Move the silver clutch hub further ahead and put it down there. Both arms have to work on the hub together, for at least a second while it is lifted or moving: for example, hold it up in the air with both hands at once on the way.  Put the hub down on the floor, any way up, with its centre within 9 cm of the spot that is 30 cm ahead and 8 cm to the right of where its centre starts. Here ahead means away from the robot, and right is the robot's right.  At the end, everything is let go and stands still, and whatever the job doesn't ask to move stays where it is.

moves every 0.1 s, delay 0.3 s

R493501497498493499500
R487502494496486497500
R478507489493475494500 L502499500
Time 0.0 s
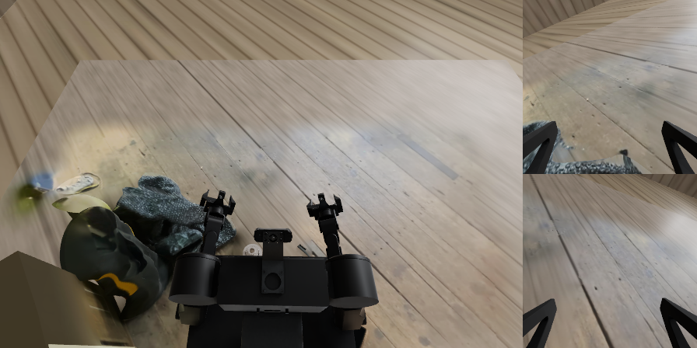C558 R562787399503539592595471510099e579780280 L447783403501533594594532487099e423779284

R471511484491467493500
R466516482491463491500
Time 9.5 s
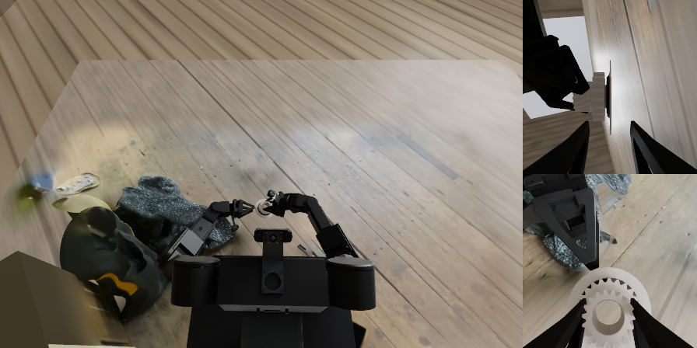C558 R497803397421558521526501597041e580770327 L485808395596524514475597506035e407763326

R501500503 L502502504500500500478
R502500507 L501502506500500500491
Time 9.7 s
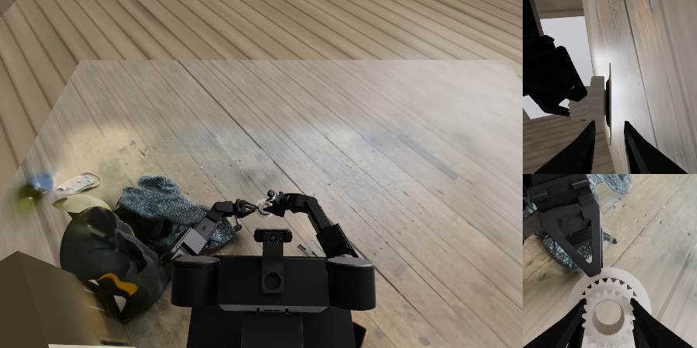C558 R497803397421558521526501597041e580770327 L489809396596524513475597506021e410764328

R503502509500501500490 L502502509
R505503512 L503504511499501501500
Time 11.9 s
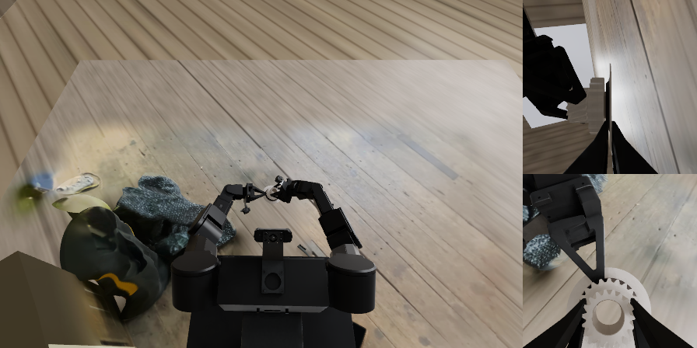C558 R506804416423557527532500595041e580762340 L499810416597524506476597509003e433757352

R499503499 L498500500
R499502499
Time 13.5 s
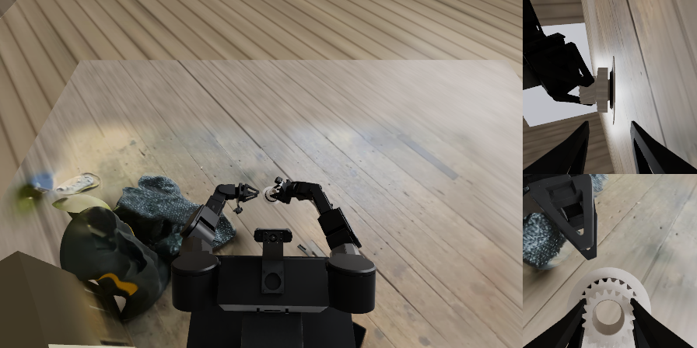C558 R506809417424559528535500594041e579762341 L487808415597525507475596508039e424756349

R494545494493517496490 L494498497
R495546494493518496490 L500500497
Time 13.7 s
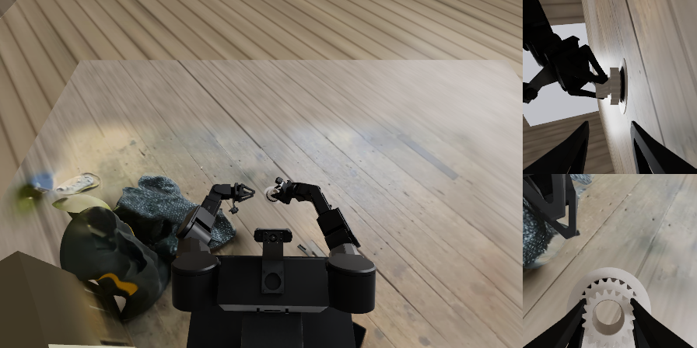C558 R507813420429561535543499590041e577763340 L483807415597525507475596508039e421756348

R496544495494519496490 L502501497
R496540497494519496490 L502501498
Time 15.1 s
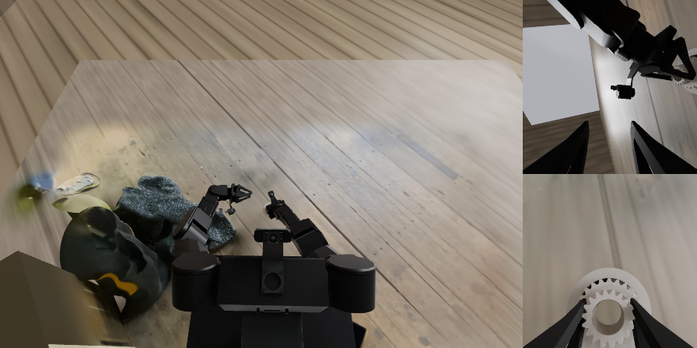C558 R505852420470576558589500546041e550767340 L481807414597524507476597507039e419756347

R501504496 L502497502
R501504496
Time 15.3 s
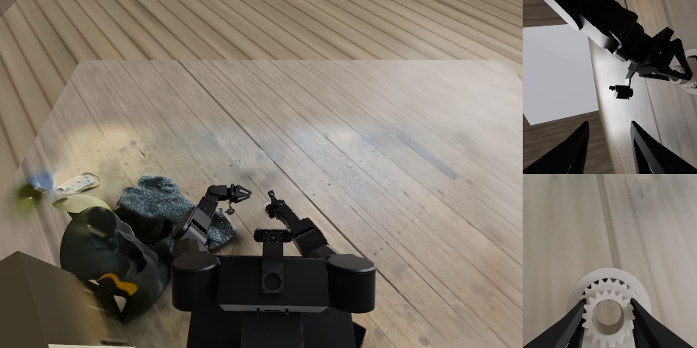C558 R505852420470576558589500546041e550767341 L481807414597524507475597507039e419756347

R501504497
R501503497
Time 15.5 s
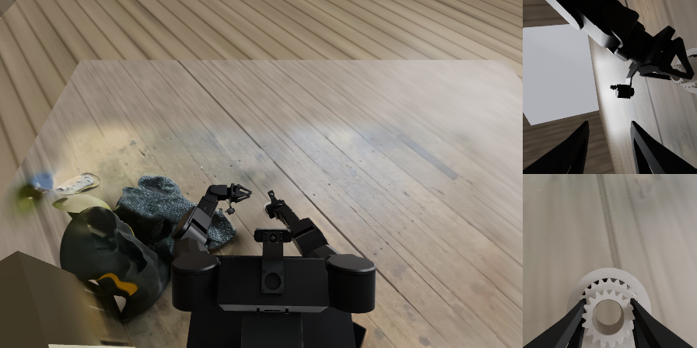C558 R505852420470576558589500546041e550767341 L481807414597524507475597507039e419755347

R500502498
R500502498
R500502498
R500502498
R500502498
R500502498
R500502498
R500502498
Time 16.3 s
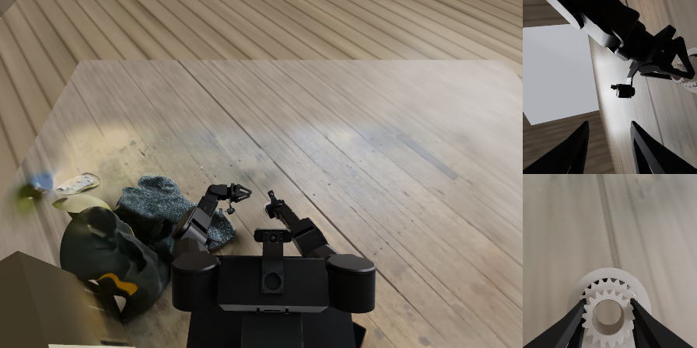C558 R505852420470576558589500546041e549767341 L481807414597524507475597507039e419755347

R500502498
R500502498
R500501498499500500530
R500500498499500500530
R501494498500500500537
R501485501501500501517
R501471503503500502508
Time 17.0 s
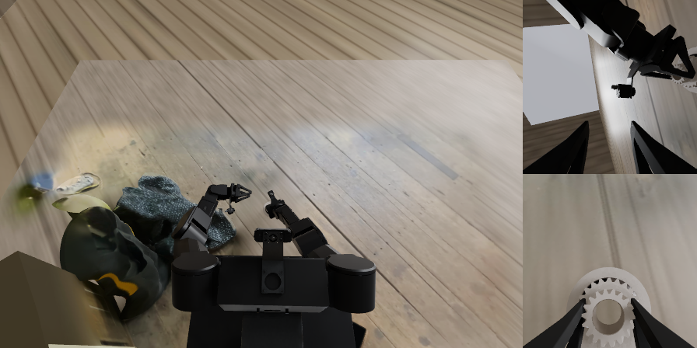C558 R505853420471577556589500546061e549767340 L481807414597524507475597507039e419755347

R508464505
R509457511504502501500
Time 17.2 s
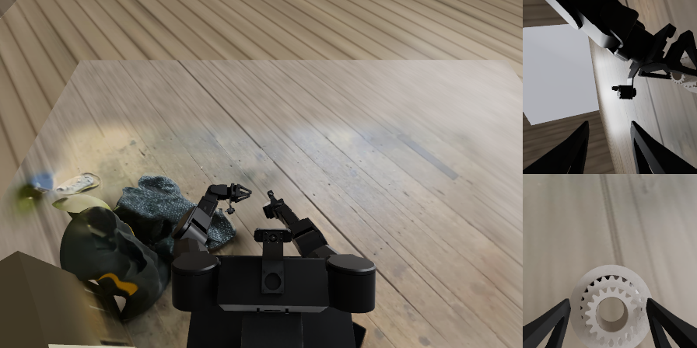C558 R504852419470578555588500547075e550768339 L481807414597524507475597507039e419755347

R504453514504502501500
R500458513504501502500
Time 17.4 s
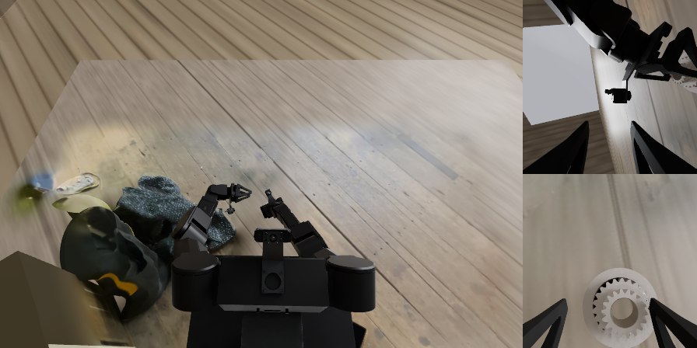C558 R503846418471579554588500547079e552771334 L481807414597524507475597507039e419755347

R502466509504500502500e514500499
R508485503e514500499
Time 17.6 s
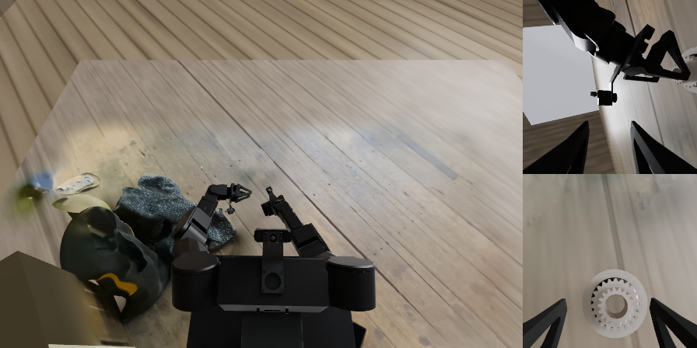C558 R503838420471579554588500547079e553773331 L481807414597524507475597507039e419755347

R511496500502499498500
R507499500
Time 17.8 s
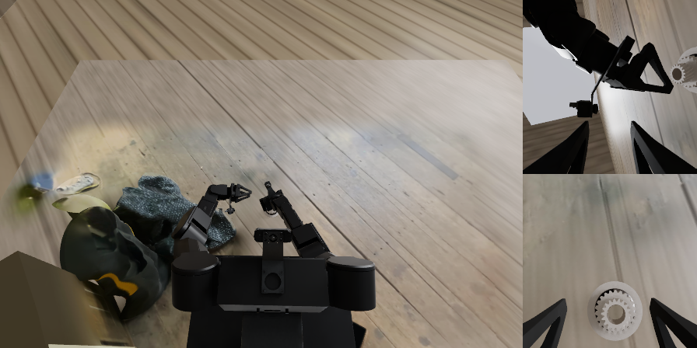C558 R501832422470577556589501546079e554773331 L481807414597524507475597507039e419755347

R506499500
R506499500
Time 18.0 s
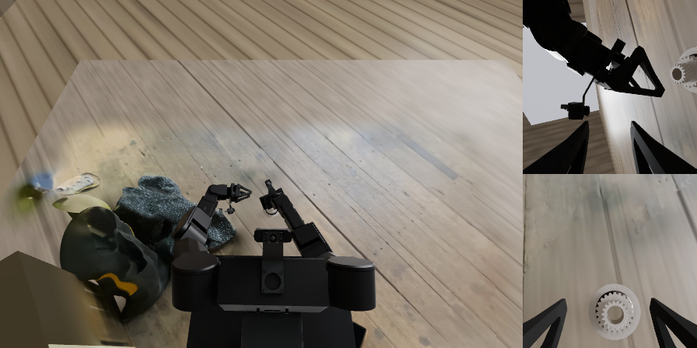C558 R502830423470577556588501547079e555773331 L481807414597524507475597507039e419755347

R506499499
R507500499
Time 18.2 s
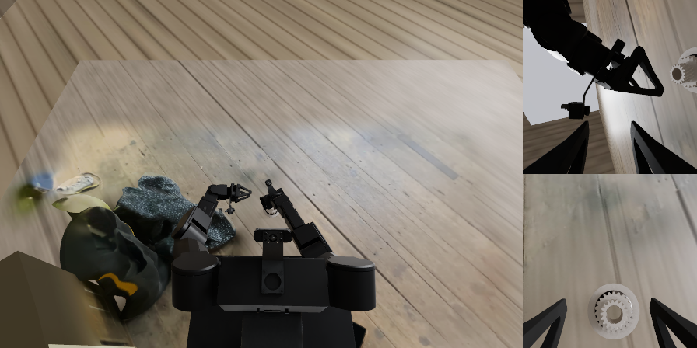C558 R502830423470577556588501547079e555773331 L481807414597524507475597507039e419755347

R505502499
R502501499
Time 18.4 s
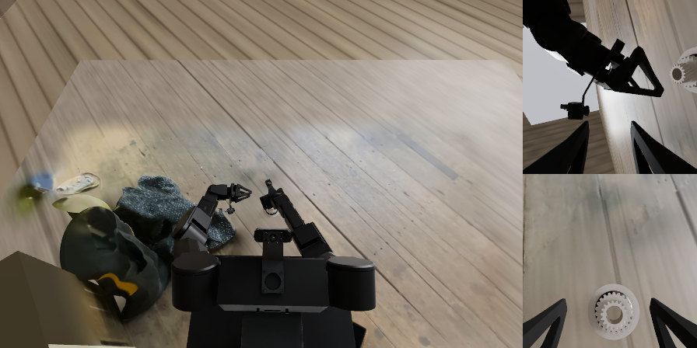C558 R502830423470577557588501547079e556773331 L481807414597524507475597507039e419755347

hold
hold
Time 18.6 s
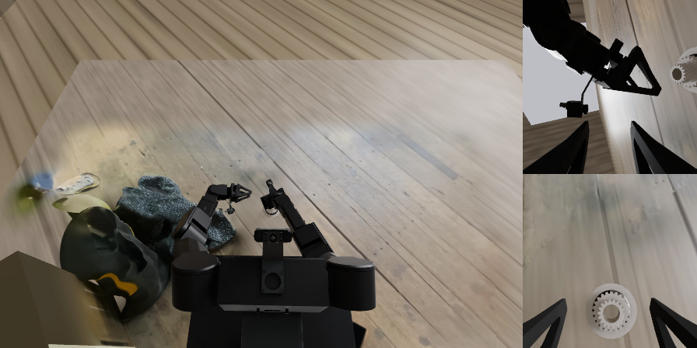C558 R503830423470577557589500546079e556773331 L481807414597524507475597507039e419755347

hold
hold
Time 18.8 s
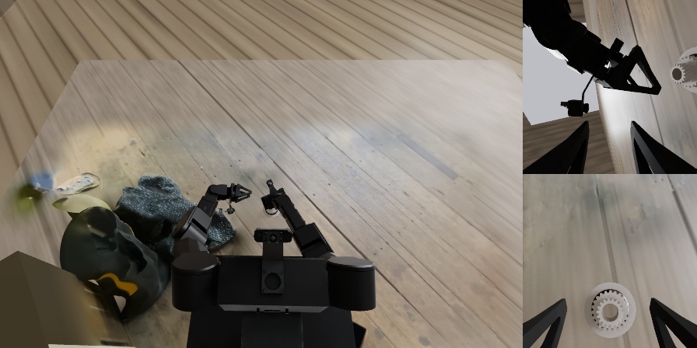C558 R503830423470577557589500546079e556773331 L481807414597524507475597507039e419755347

hold
hold
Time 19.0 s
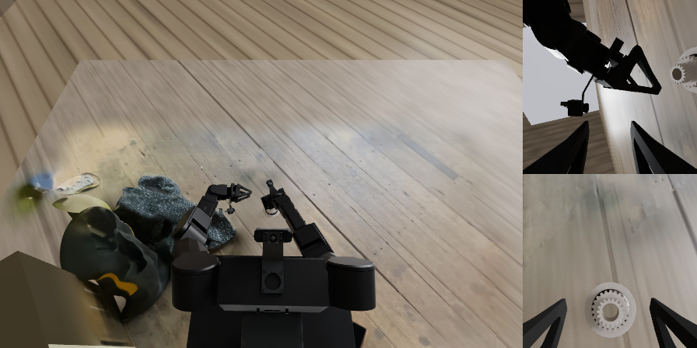C558 R503830423470577557589500546079e556773331 L481807414597524507475597507039e419755347

hold
hold
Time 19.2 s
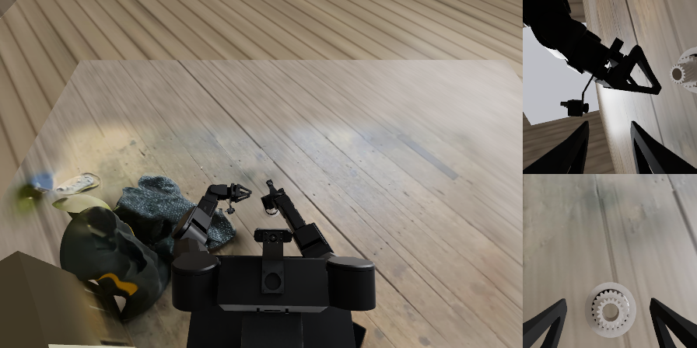C558 R503830423470576557589500546079e556773331 L481807414597524507475597507039e419755347

hold
hold
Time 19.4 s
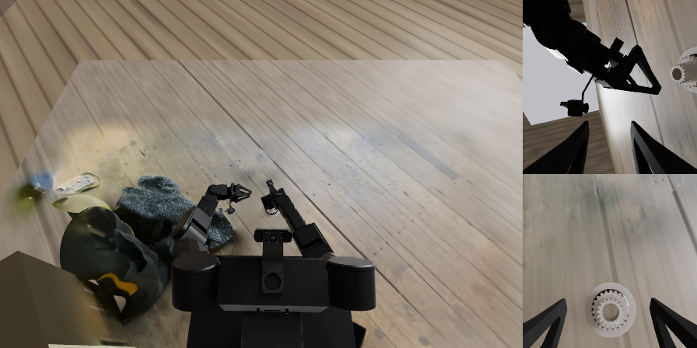C558 R503830423470576557589500546079e556773331 L481807414597524507475597507039e419755347

hold
hold
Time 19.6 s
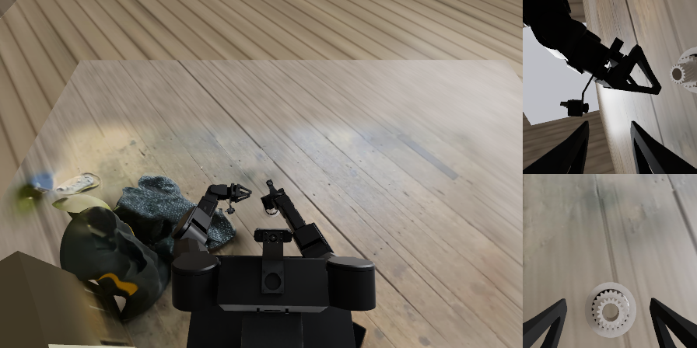C558 R503830423470576557589500546079e556773331 L481807414597524507475597507039e419755347

done
